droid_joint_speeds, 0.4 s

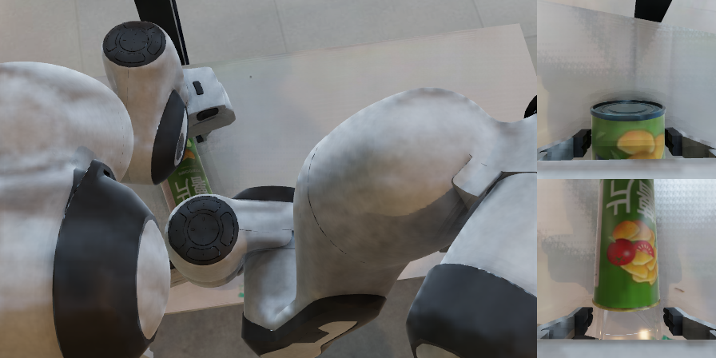R joints 29 32 8 -134 -45 169 116, 371 92 42, 13 2 -99, 15 -99 0, 78. L joints -8 38 -4 -119 6 157 19, 561 124 39, 0 0 -100, 16 -99 0, 78. Camera 148 58 937, 34 -7 -94, -20 -98 0

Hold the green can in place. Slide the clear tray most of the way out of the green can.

[0.04, 0.00, -0.04, 0.00, -0.04, 0.02, 0.05, 0.06, 0.00, 0.00, 0.00, 0.00, 0.00, 0.00, 0.00, 0.07]
